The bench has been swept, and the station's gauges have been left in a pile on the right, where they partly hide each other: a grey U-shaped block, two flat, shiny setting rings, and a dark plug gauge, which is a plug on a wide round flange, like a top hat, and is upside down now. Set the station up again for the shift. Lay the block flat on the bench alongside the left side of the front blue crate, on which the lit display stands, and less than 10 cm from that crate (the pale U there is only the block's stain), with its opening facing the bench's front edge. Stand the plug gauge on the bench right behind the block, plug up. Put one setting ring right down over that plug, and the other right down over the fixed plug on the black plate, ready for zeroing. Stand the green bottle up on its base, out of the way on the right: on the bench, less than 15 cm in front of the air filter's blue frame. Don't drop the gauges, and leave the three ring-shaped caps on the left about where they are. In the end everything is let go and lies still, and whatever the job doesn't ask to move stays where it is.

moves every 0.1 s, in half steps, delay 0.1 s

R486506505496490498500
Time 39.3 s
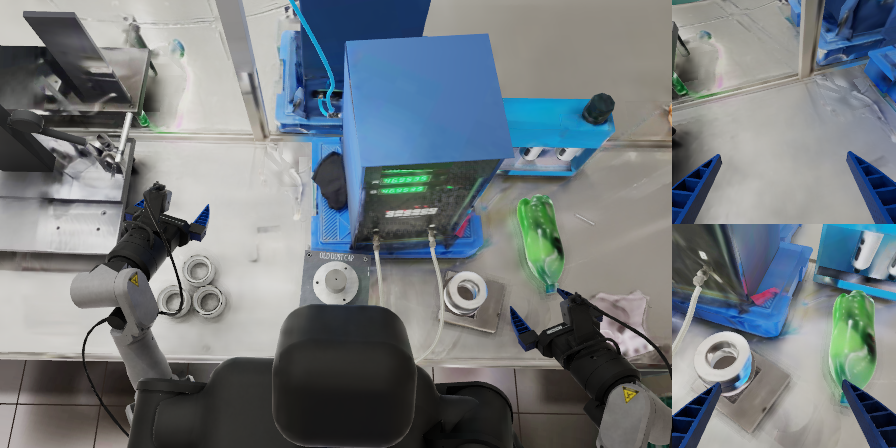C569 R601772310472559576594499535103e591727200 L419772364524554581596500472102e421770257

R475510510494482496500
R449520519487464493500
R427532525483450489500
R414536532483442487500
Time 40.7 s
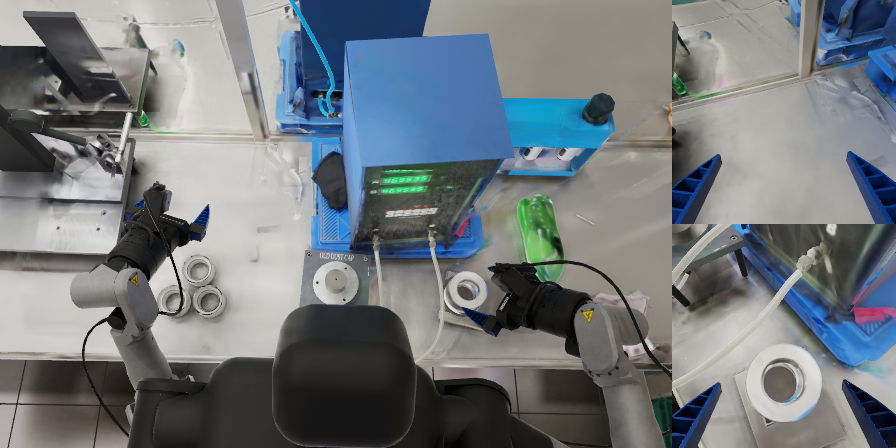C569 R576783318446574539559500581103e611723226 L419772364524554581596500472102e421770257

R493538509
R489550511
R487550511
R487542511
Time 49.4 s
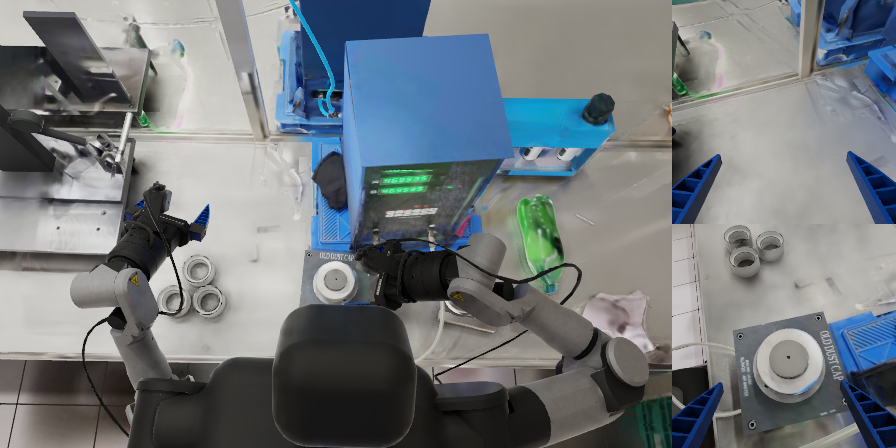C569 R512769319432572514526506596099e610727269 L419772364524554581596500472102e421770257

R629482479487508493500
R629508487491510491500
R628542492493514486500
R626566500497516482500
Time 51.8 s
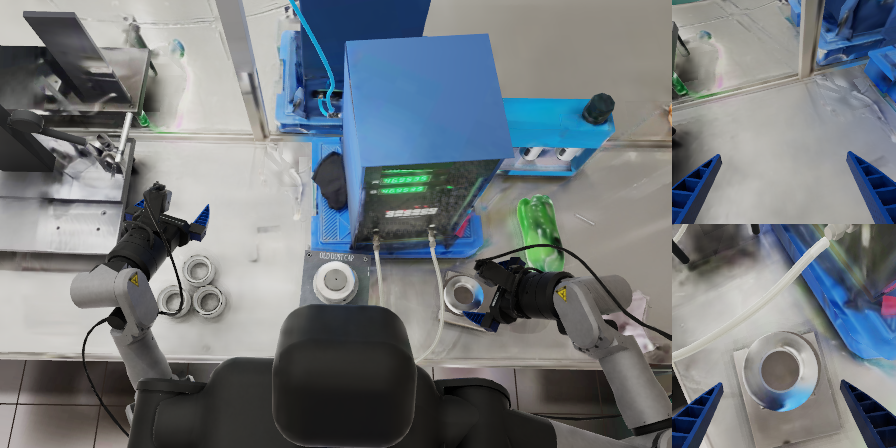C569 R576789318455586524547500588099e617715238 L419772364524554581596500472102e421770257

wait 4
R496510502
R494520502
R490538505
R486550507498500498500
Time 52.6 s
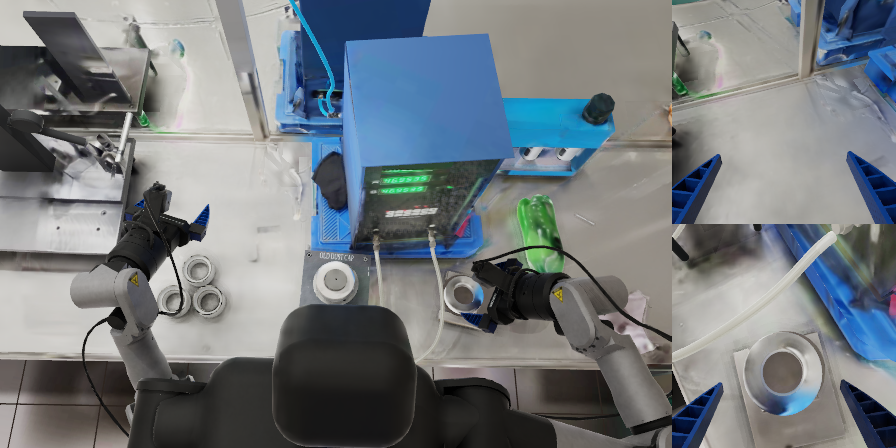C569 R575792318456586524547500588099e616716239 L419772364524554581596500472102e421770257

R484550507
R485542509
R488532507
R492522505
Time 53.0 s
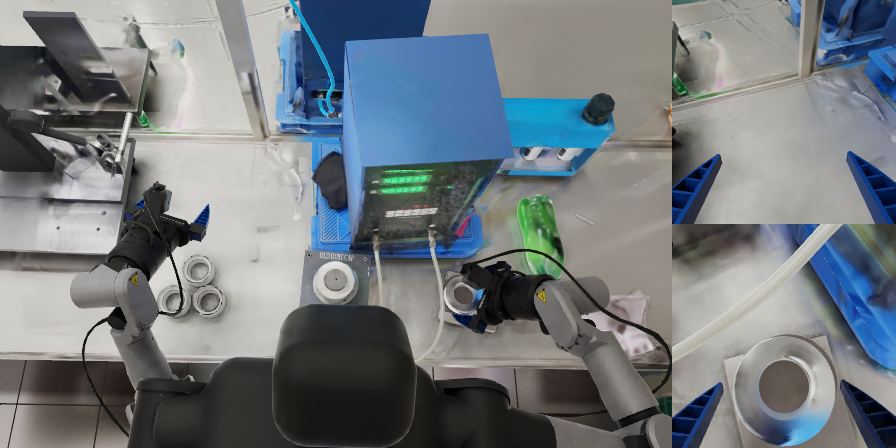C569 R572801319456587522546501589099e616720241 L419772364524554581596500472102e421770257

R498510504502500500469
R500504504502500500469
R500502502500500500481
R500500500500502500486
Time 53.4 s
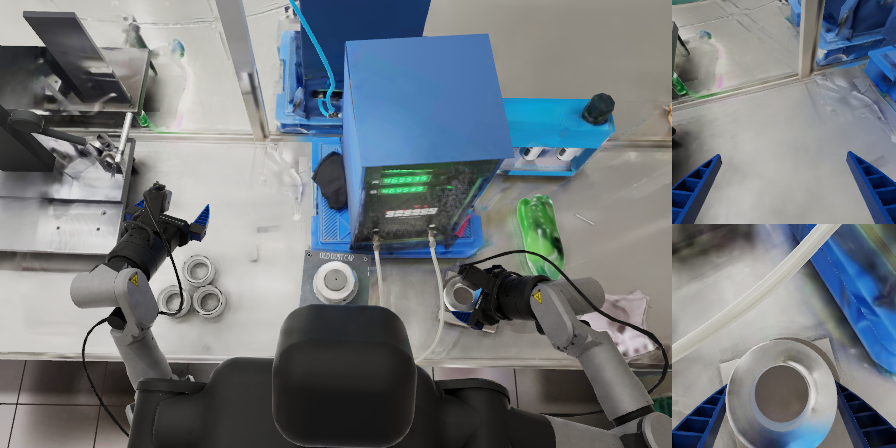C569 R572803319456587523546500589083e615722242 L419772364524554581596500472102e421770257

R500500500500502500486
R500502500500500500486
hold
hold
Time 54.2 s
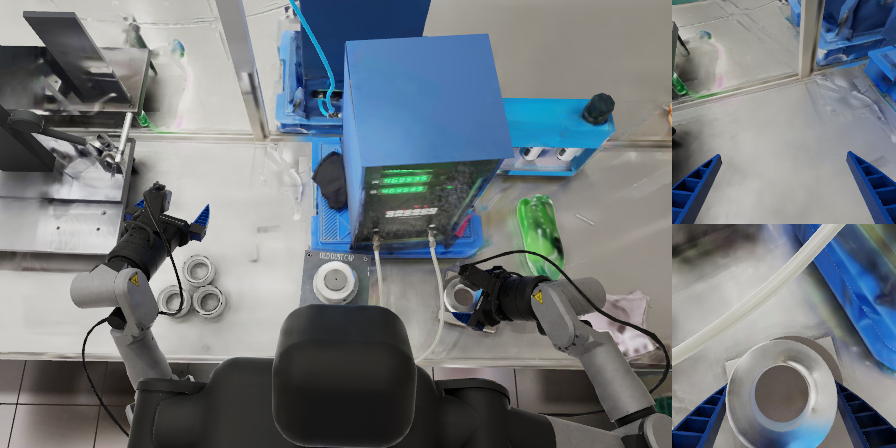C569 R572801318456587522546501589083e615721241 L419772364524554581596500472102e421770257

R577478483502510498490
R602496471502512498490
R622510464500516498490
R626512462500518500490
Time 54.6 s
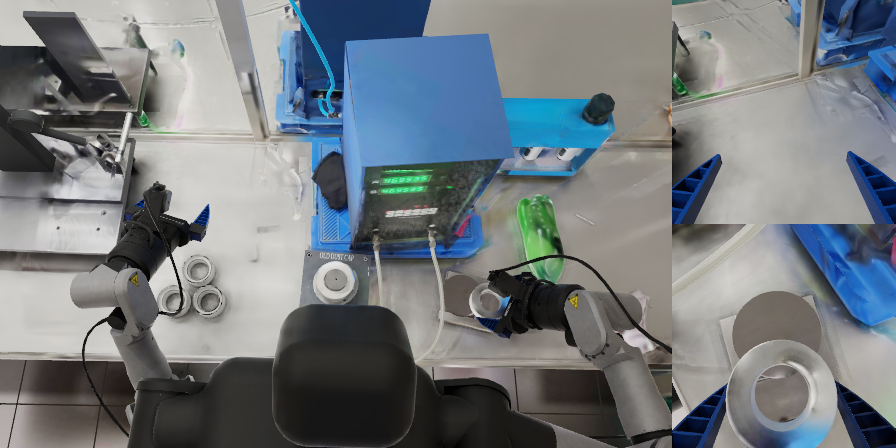C569 R588798313457587525551500586083e615717234 L419772364524554581596500472102e421770257

R624514464500518500490
R618516466500516502490
R587530478500512502490
R561542490502510500490
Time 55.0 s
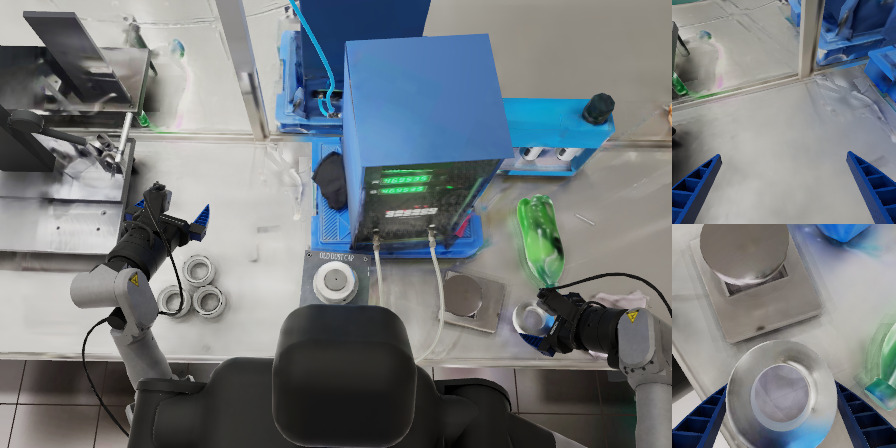C569 R611802305460587528558501581083e614718229 L419772364524554581596500472102e421770257

R524544498
R508544503
R499532508
R501520508
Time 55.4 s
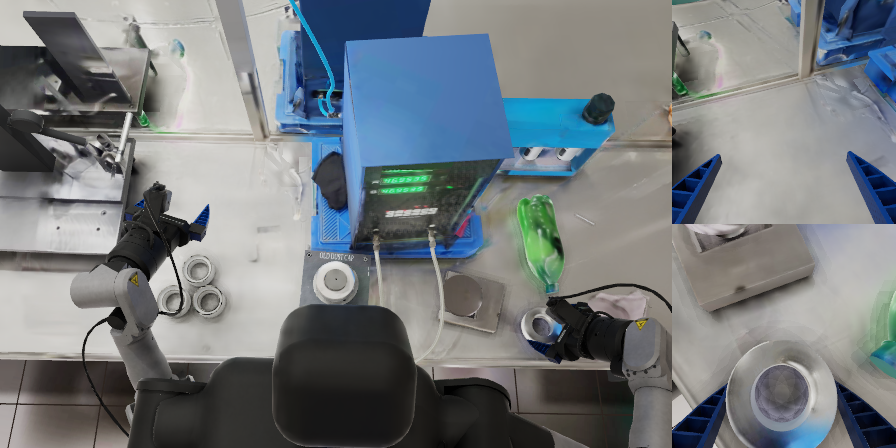C569 R617812303461587530561501579083e613723231 L419772364524554581596500472102e421770257

R501506508502502500518
R501498508502502500518
R500496506500500500513
hold
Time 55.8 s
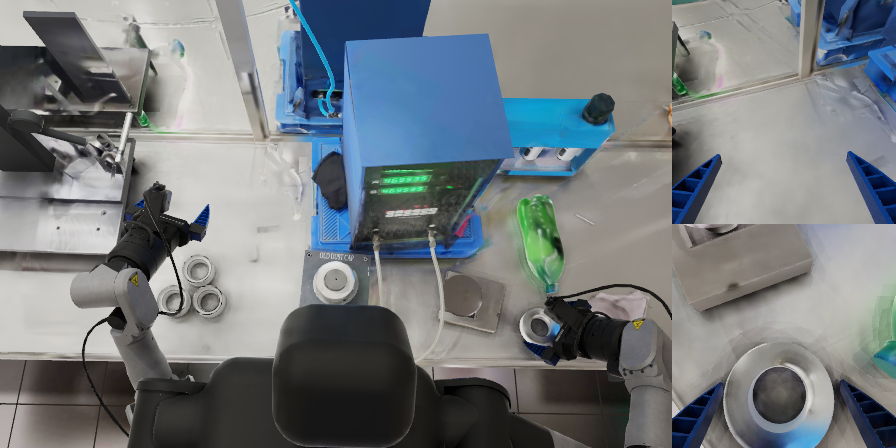C569 R617813304461587530561500579099e612724232 L419772364524554581596500472102e421770257

R500484502
R500470500
R492446505500496500500
R484432507500494500500
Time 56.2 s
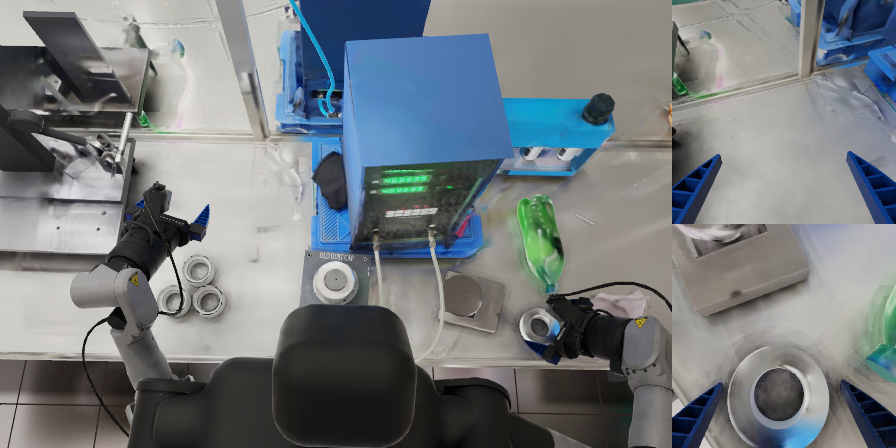C569 R616809305460587530561501579100e613722231 L419772364524554581596500472102e421770257

R451438519500482500500
R422452527496470502500e518460531
R392464539498462502500e519468551
R381474546500458500500
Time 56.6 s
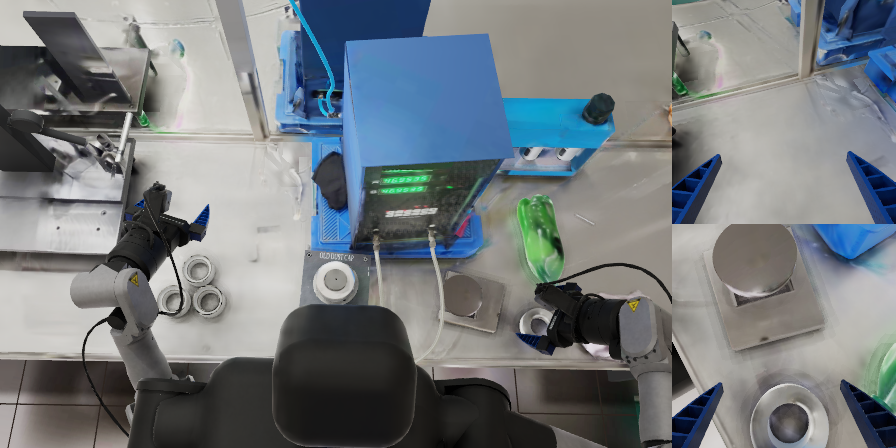C569 R604798309455587523549503587100e616716234 L419772364524554581596500472102e421770257

R377482544502460500500
R385482546504464498500
R414486536506474500500
R442488526506482500500
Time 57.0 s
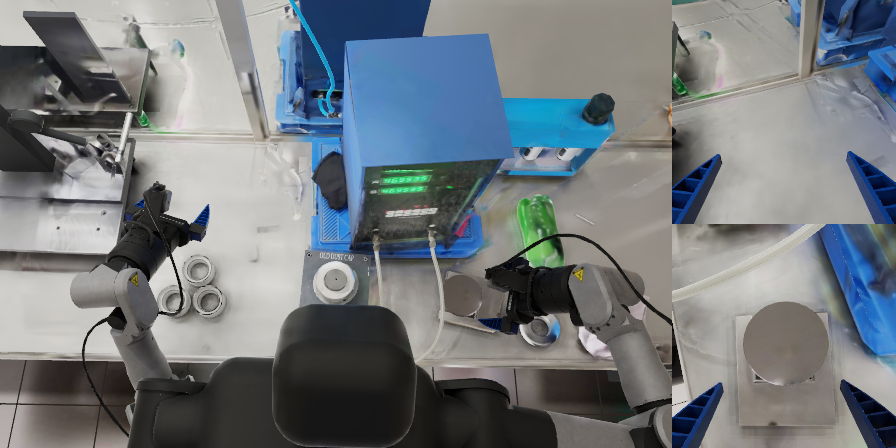C569 R581795317451587512526502597100e617714246 L419772364524554581596500472102e421770257

R473494512502492498500e501494522
R488496505e501492512
hold
hold
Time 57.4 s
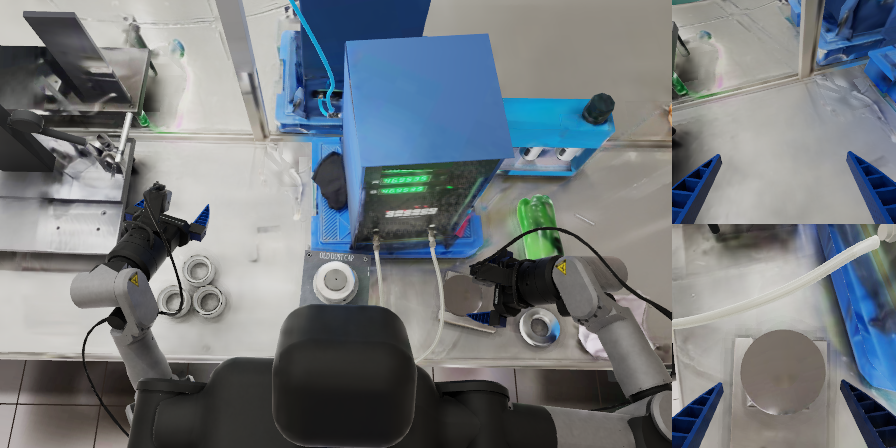C569 R576794319451587510520500598100e617714250 L419772364524554581596500472102e421770257

hold
R500508502
R500516504
R500534504500498502500 Le467490482
R498546504 Le456488477
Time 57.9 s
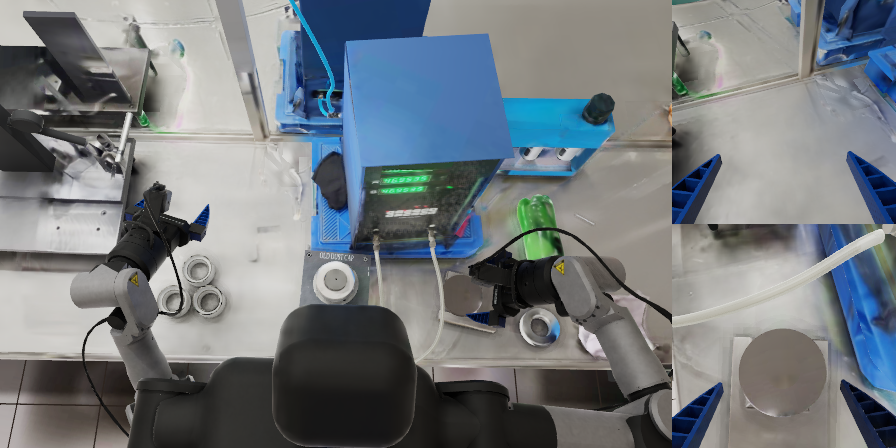C569 R576796320451587510519500598100e617716250 L419772364524554581596500472102e420770256

R490546503 L500506496
R484540503
R482530505 Le467486484
R482524505 Le459484481
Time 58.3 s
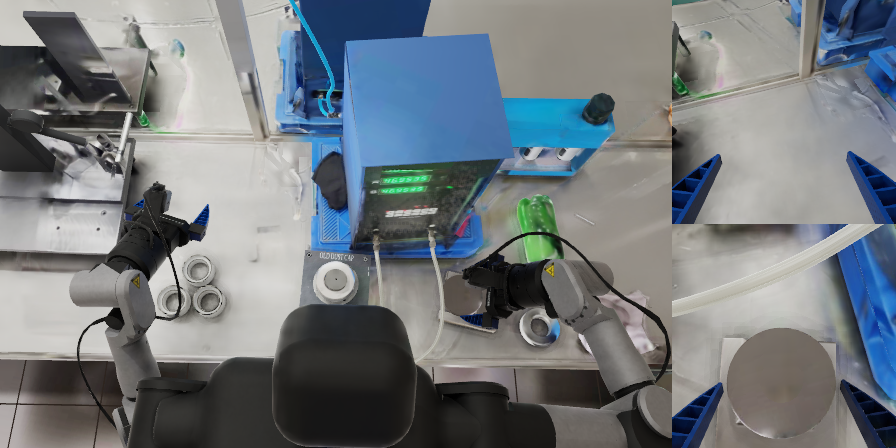C569 R574805320451586509519500598100e615722251 L419772364524554581596500472102e415768254

R486516505 L500504496
R490512503
R496506502500500500478
R498502502500500500478 Le488494495
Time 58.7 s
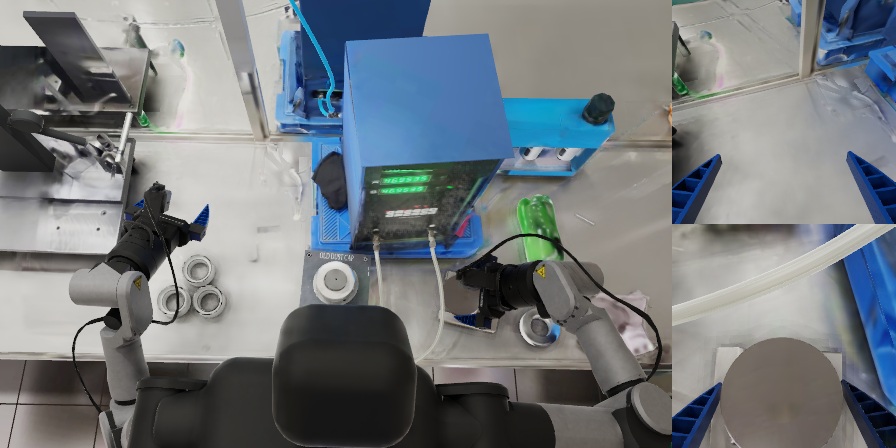C569 R572808320450586509519500598095e615724252 L418772364524554581596500472102e410766252

R500500504502502500487 Le488494495
R500500504500502500487
R500500502500500500487
hold
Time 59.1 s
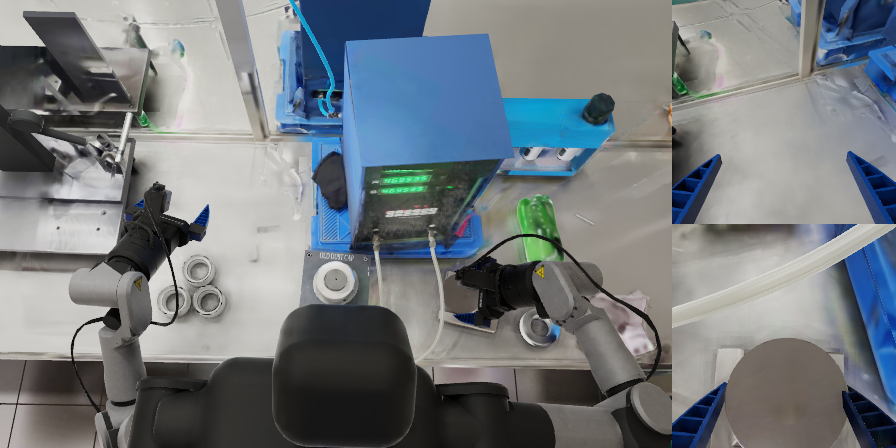C569 R571808320450586509519501598091e614724252 L418772364524554581596500472102e409765251

hold
R502488502 L514500499502504496500
R502474502 L526500498503508492500
R510444503 L550502497507514482491
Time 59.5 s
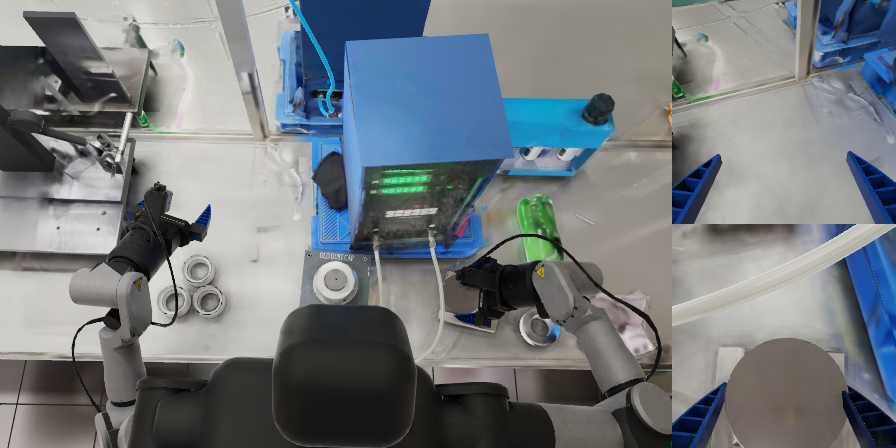C569 R572807320451587509519501598091e615723252 L420772364527553581595499470102e409766250

R516420507 L570502495510520475491
R523404511507502508490 L582504493510522471487e517508481
R521398511511504515490 L584504492510522469491e515506485
R507392518518506531490 L584506492512524469488
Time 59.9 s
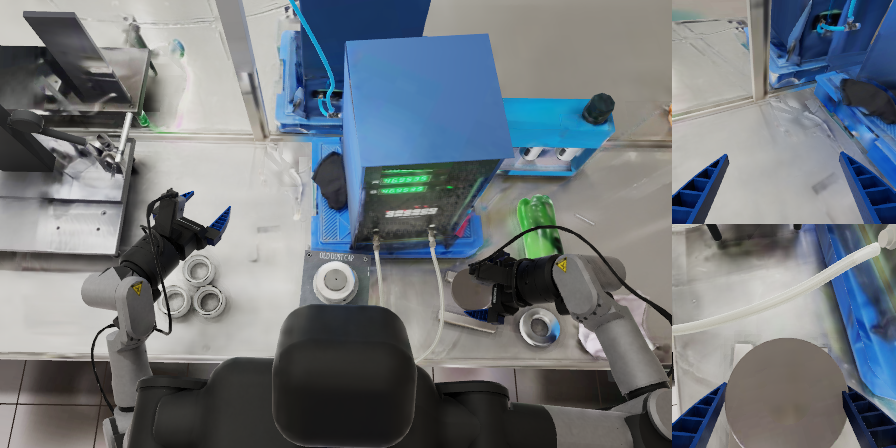C569 R575792320447584510520500598091e617716249 L435771363547540579588485455088e412767248

R497386522525508544490 L586504492512524469492
R484386525528512554490e493518458 L584502490508524469489
R476388524528512558490e490528465 L583496488508524469493
R447404514526508560490 L575486477502526472494e499500508
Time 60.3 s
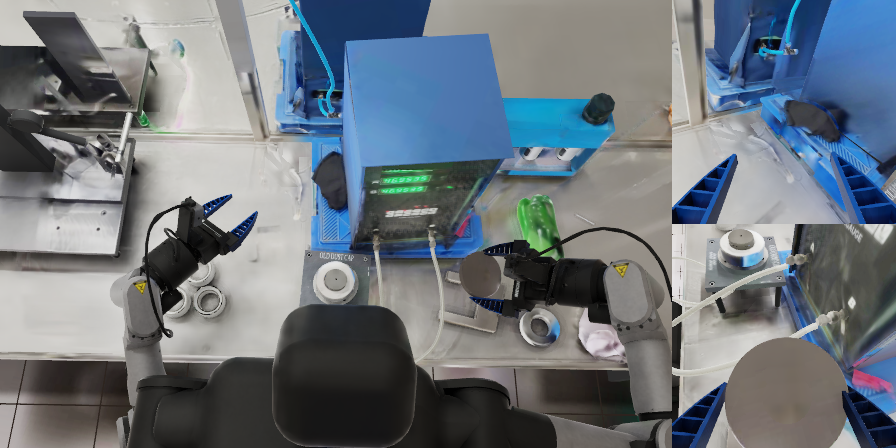C569 R572770323424560526525491596091e616718241 L453771361567521571574472439074e417769248

R420416507526504562490 L570478467494528472500e485494509
R390426499524498565490 L559472458490528475500
R373430496524496565490e453588485 L559468452488528475500
R367432493524496567490e439592488 L557466450486528475500
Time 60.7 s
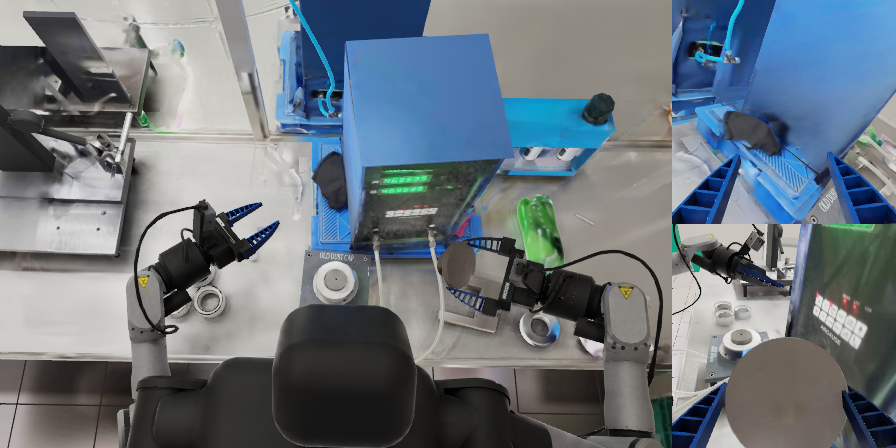C569 R555755324408518534532488594091e609733236 L467765353583508556553456428070e416769250

R369434491522496567490 L557466450486530475500
R371434491522496565490 L557466450486530475500e487494515
R377432490522496565490 L557464450486530475500e485494513
R405442490518496553490 L557466450486530475500
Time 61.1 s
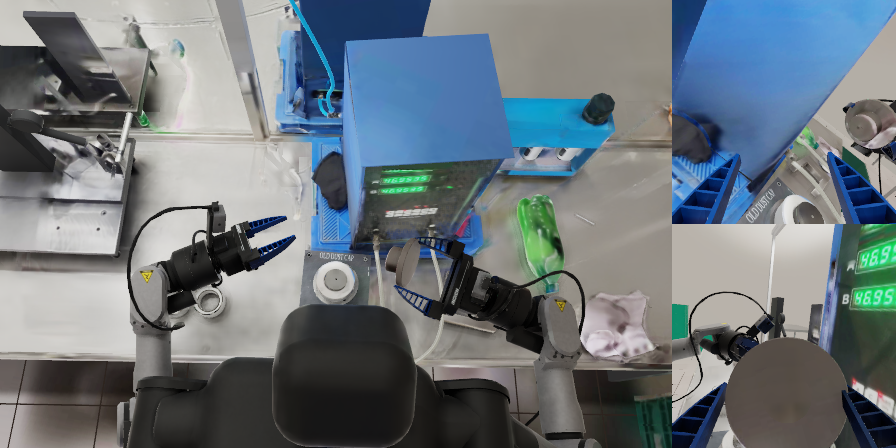C569 R529745323409472532536488592091e594751235 L479758342593495537527440424070e416769252

R431454493513496539490 L557466450486530475500
R468470498507498522490 L557464450486530475500
R490478497505498510490 L557464450488530475500e501498518
R504484498 L555464450488528475500e497498516
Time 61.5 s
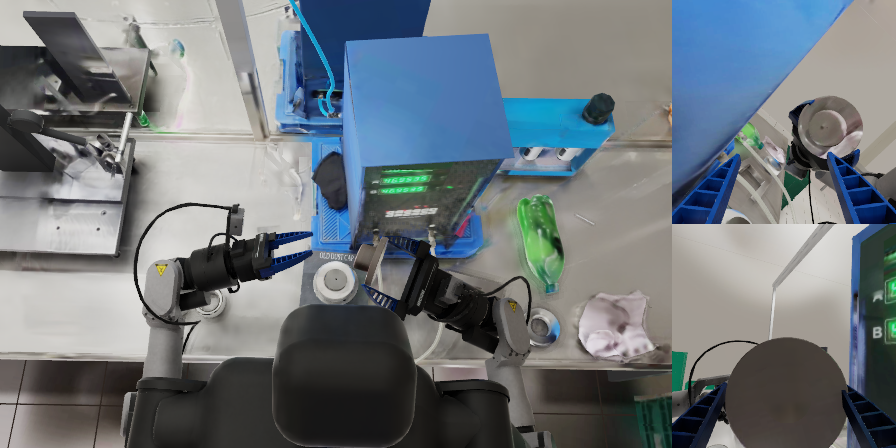C569 R517740322417452528537489592091e582761237 L490750332597480517499430428070e418769255

R504484498 L553472452486528477500
R504484498e512494505 L540478465491520483500
R504486498e514492505 L527484478495514488500e497498512
R500488498 L511492491498506494500e487494509
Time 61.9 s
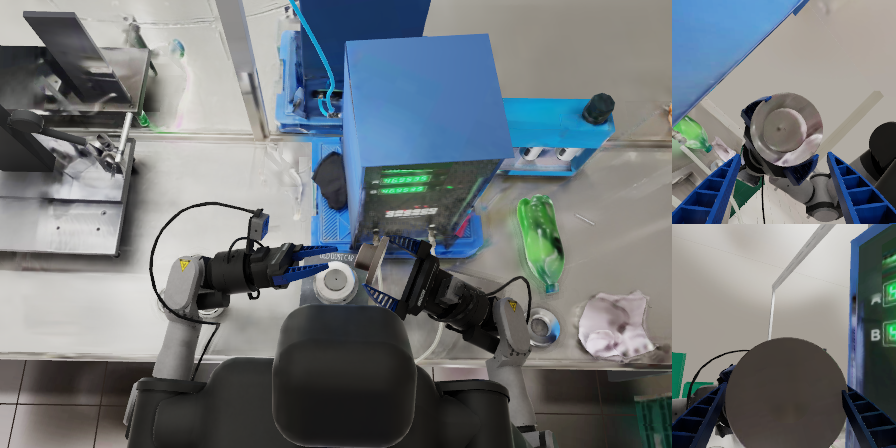C569 R517740322417452528537489592091e582760237 L499744323594467503477427435070e419769257

R500488498 L506500498
R502486500
R504486498
R504486498
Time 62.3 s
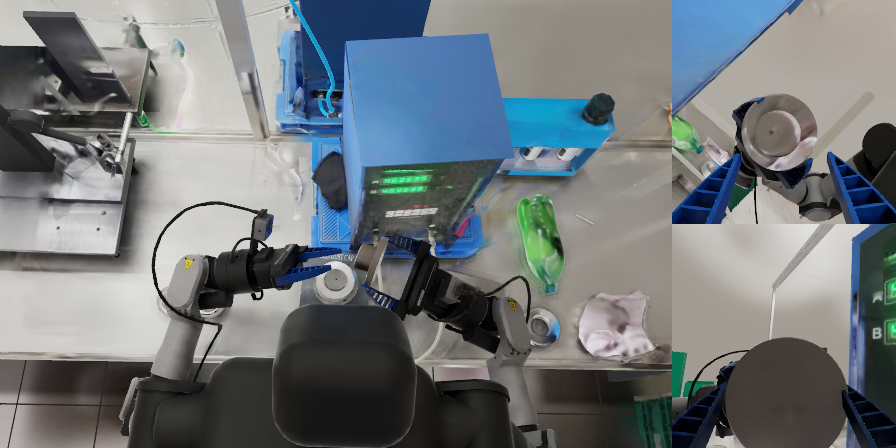C569 R517740322417452528537489592091e583760237 L500744323594465502475427437070e418769258

R504486498
R502486498
R502486498
R502490498
R502490498
R502490498
R502490498
R502490498
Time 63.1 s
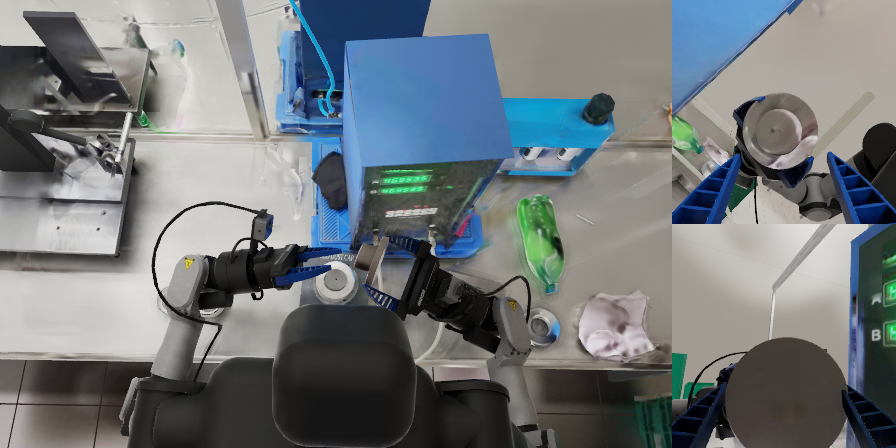C569 R517739322417451528537489592091e583760237 L500744323594465502475427436070e418769258

R500492500
R500492500
R500492498
R500494498
R500494500
R502494500
R502494500
R500494500
R500494500
R500494500
R500494500
R500494500
R500496500
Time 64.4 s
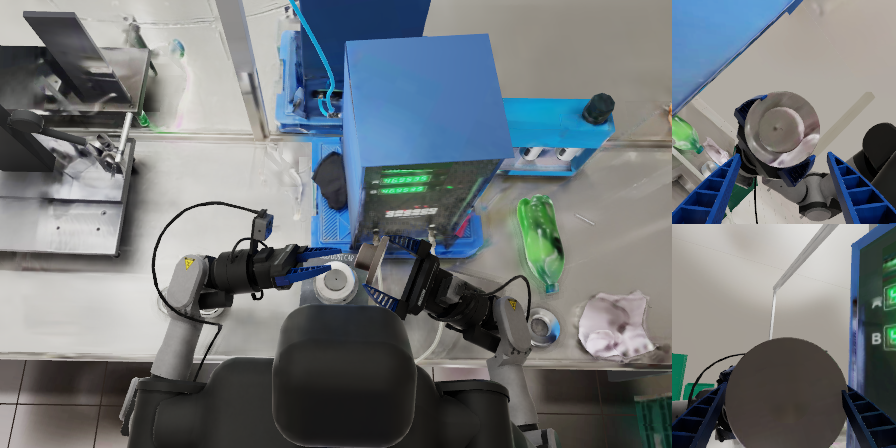C569 R517738322417451527537489592091e583760238 L500744322594465502475427436070e418769258

hold
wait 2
L508498501
L516496501
L534488502
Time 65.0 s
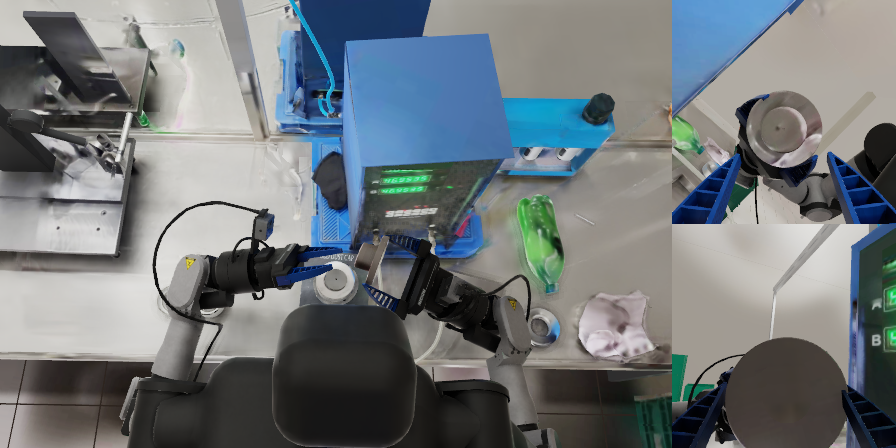C569 R517738322417451527537489592091e583760238 L501744323594466502475427436070e418769259

L546484503e507500518
L550482501e505498520
L546484497
L538486497
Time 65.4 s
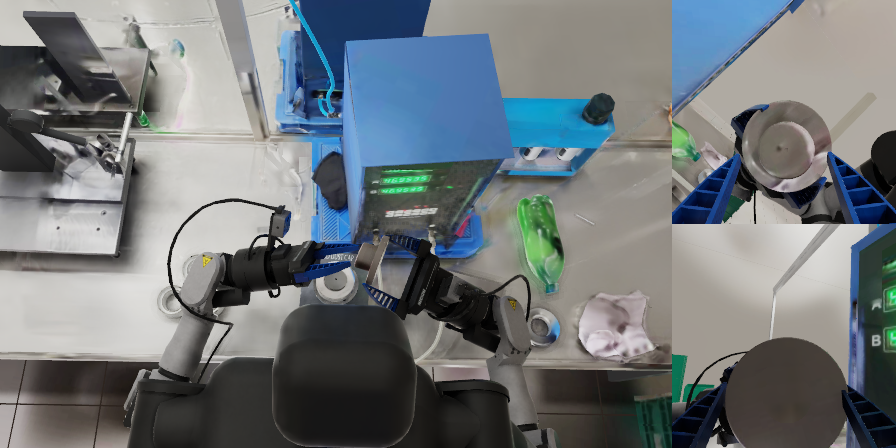C569 R517738322417450527537489592091e584760238 L510741323594466503475427436070e420769261

Re512494501 L532486498
Re514492501 L522490501
L514494499
L506498500498502500460e493496509
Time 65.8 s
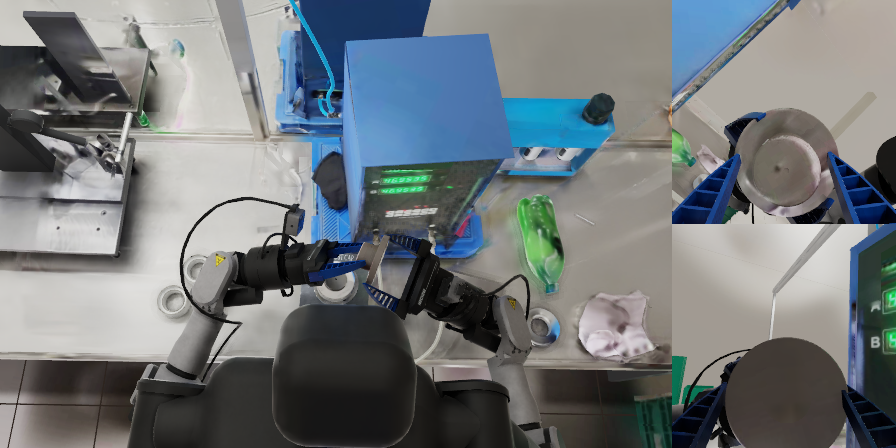C569 R517738322418450527537489592091e585759238 L516739323594466502475427436070e422769263

L502498500498502500460e490496507
L500500500500500500474
L500502502500500500487
L500502502500500500487
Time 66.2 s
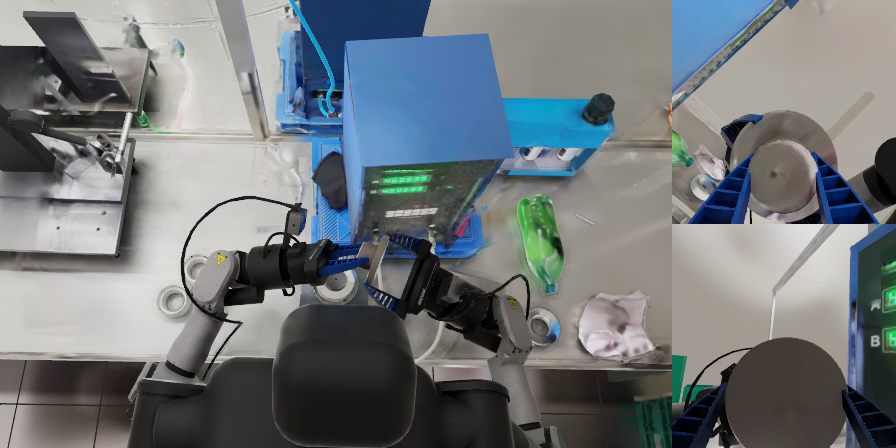C569 R517738322418450527537489592091e585759238 L516738323594466501474427437044e421769264

L500502502500500500487
R500508498500500500514 L500494502
R500514498500500500512 L500488502
R498518500498500498509 L498484502
R500518504 L498480498
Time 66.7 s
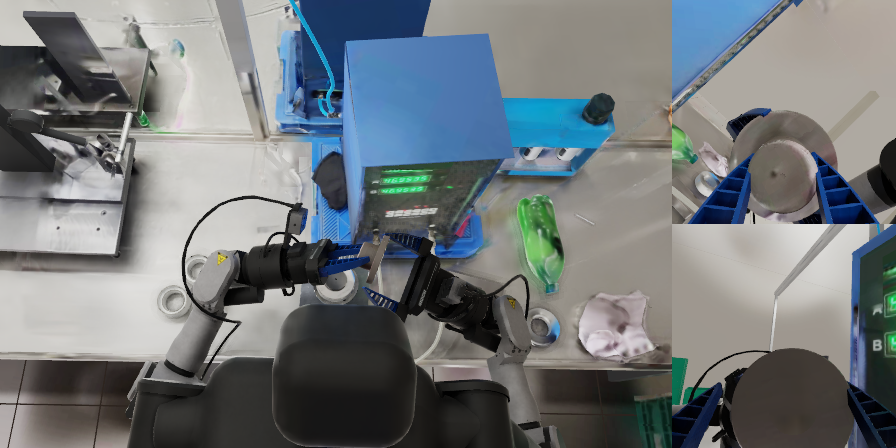C569 R517737321418449526537488592101e585759238 L517739324595467502476426437044e421769264

R510522499 L484488497
R522528497 L472494498e478494495
R544542495494504494500 L444512506500498504490e461488491
R562554492491508493500 L425530511499498510490
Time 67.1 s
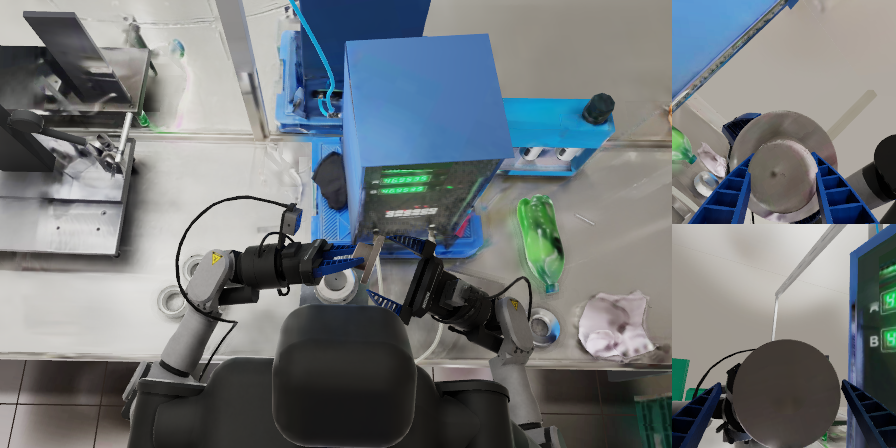C569 R520739320418448525536488593102e586758237 L513739323595468501476427436044e417767264

R566558504479516487500e536466462 L410546530500494526490
R565556514467522484500e541456447 L407558546503492542490
R559552514461524481493 L406568560506490556490
R559550518458526479493 L406568566506490560490
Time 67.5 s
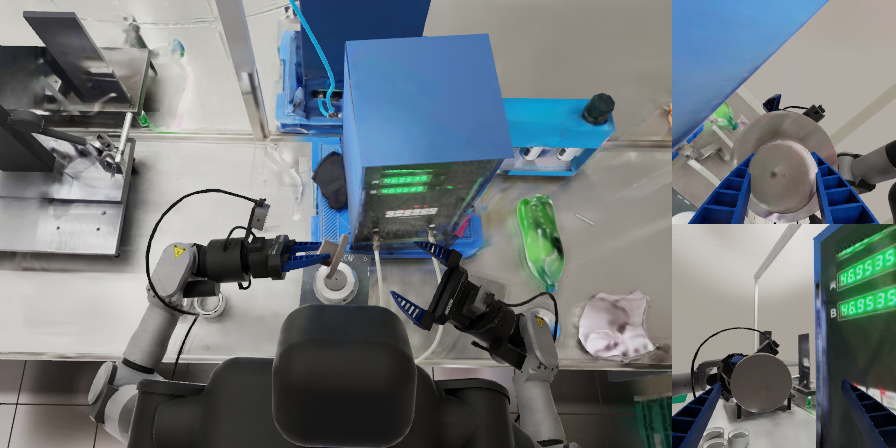C569 R533747321419459542546500589101e592752230 L495752329600491505497424435044e404760265

R559548520458528479492 L404568568506490562490
R561548518458528479495 L406568568506490562490
R561548516458528479493 L413566572506488562490e465442540
R561548518458528479495 L417564574506488560490e479448544
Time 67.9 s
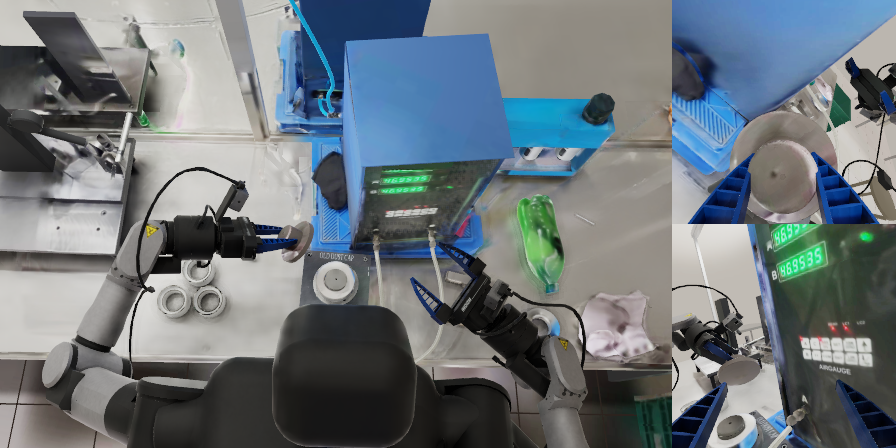C569 R545755326426484565563518576091e598740218 L476769343592537512535433434044e391746273

R561546516458526479494 L442552590508484554490
R561546516458526477495 L463546607509480551490
R561546514458526477493 L490532623511478545490
R561546514458526477495 L501528634513474543490
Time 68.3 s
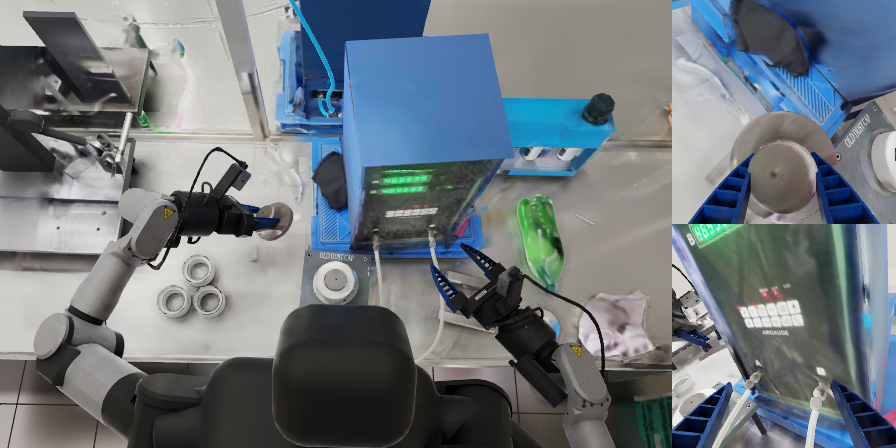C569 R557762331440514579579529555083e605723215 L464783361567570524567457440044e391738285

R563546514458526477494 L511524638515474541490
R563544512458524479500 L509524638513474543490
R558548502458524479495 L508528624511478539490
R554550494458524477500 L509528610510480533490e615490565
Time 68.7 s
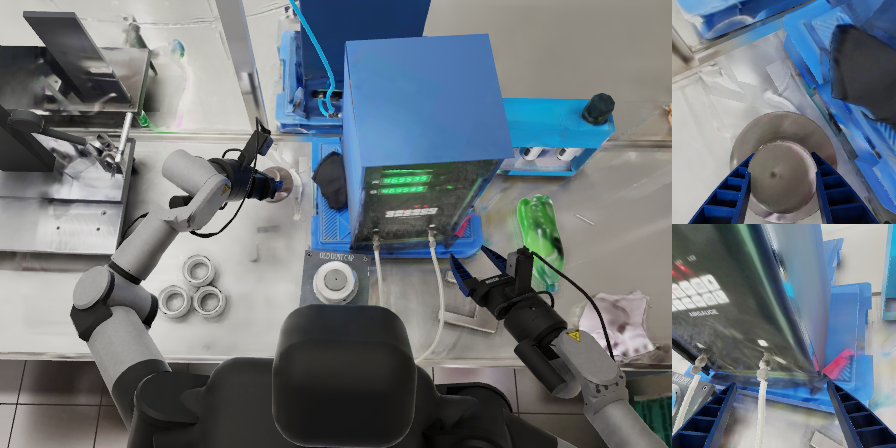C569 R569770335460544580591531528076e614701224 L464792388536585540587485452044e407734302

R547558477456522479500 L507538572507486522490e587504536
R540562465457520481500 L507544540505494510490
R539566459455520481500 L501538520
R539564457455520481500 L497524512
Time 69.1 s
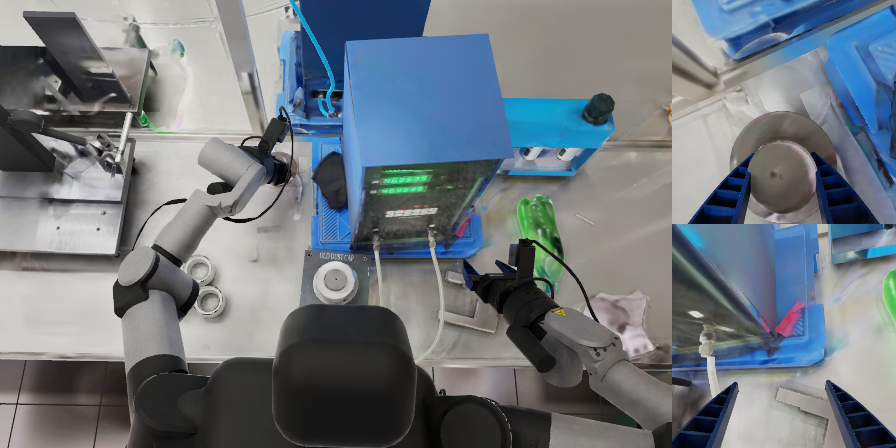C569 R578780331480571567597525503074e616682241 L465801399521587544591499459044e422735310

R541562457457520481500 L499504510
R540558463459520483500 L496496506
R540554469461520483500 L496492506
R540550473463520482500 L499492508
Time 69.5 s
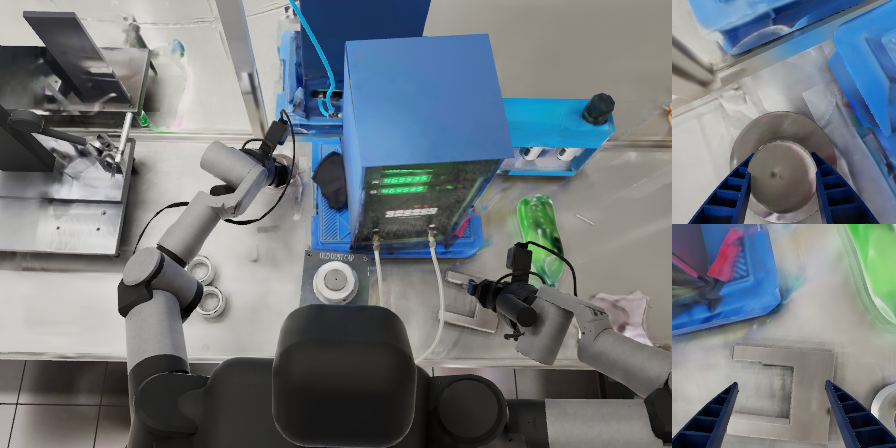C569 R585793321497591542597512481074e616680254 L465804400521587545591499459044e424735310

R531536484473514488500 L497492508
R526524494483508491500 L497492508
R520510501493504492500 L499492508
R514504503 L499492508
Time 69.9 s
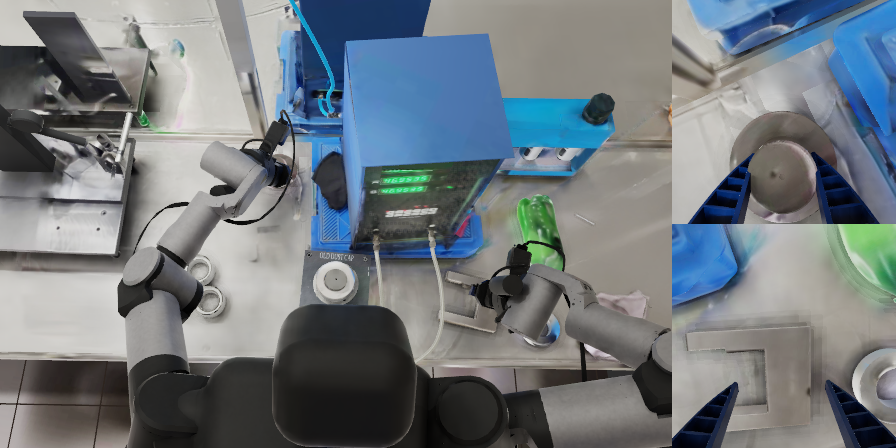C569 R588799317506597525595502470074e615683263 L465804399521587544591499459044e424735310

R512502503 L499492508
R510502501 L499492508
R510502501 L499492508
R512502501 L498492506
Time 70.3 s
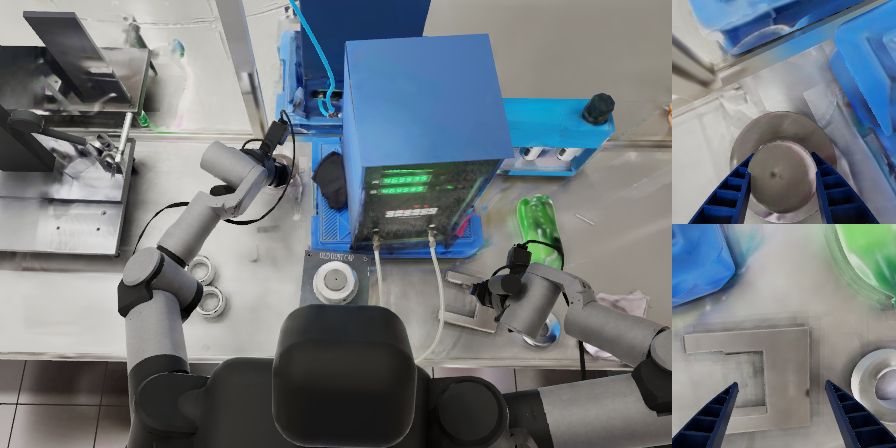C569 R589799317506597525595502470074e615683264 L465804400521587545591500459044e424735310

R512502501 L498492506
R512502503 L500494504
R512502503 L500494504
R512502501 L500496504
R512502501 L500496504
R514502501 L500494504
R512502503 L500494504
R512502503 L500496502
R512502503 L500496502
R514502501 L500496502
R514500501
R510500499
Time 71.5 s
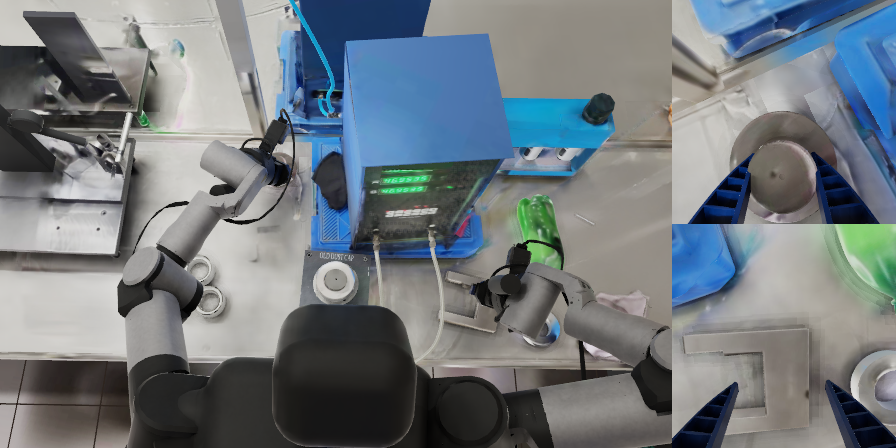C569 R589799317507597525595501470074e615684264 L465804400520587545591500459044e424735310

R510500501
R508500501
R508502501
R508502501
R508502499
R508500501
R508500501
R508500499
R508502499
R510512499 L500506500
R512522499 L500512500
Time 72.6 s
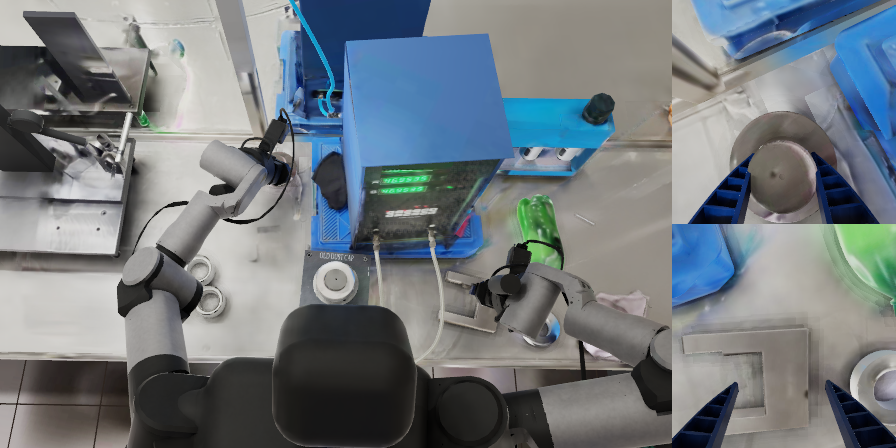C569 R589800318507596525595501470074e615684265 L465803401521587546591500459044e424735310

R514540497498498496500 L502524498
R514554497 L502534496498498502490
R510556497 L500536494
R510550495 L502530496
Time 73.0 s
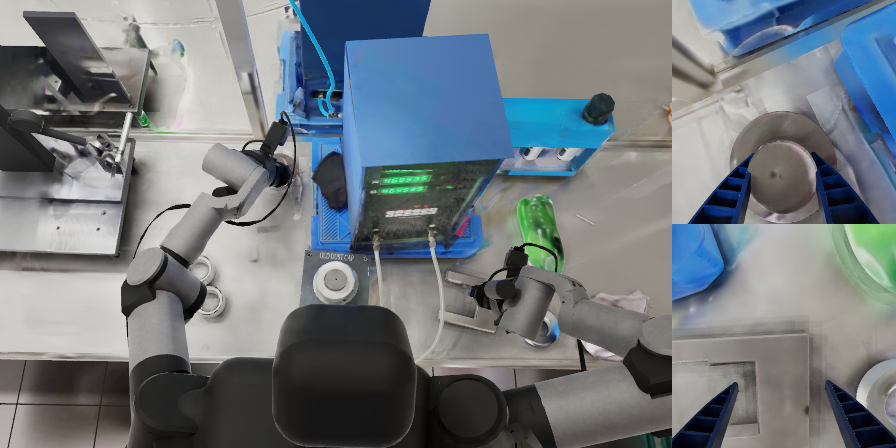C569 R590807318507596525596500470074e614687269 L465807401520587546592500460044e425736310

R508536495 L500522498
R508524495 L500518496
R508512499500498498461 L500510496500500500526
R508506499500498498461 L500508494500500500526
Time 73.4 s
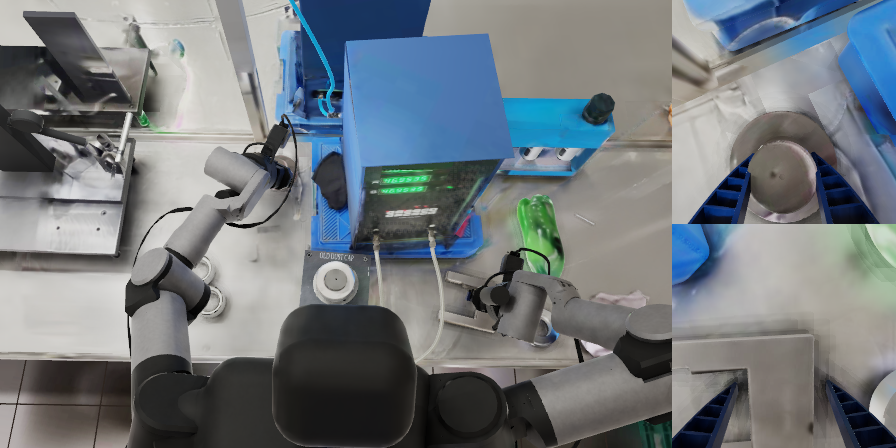C569 R590813317507597525596500471067e614690273 L465809401520586547592500460047e427737309

R508502499500498498475 L497514490498500500519
R508502499500500498486 L491520487
R508490499500500498486 L491506485
R506478498500500498486 L491490483
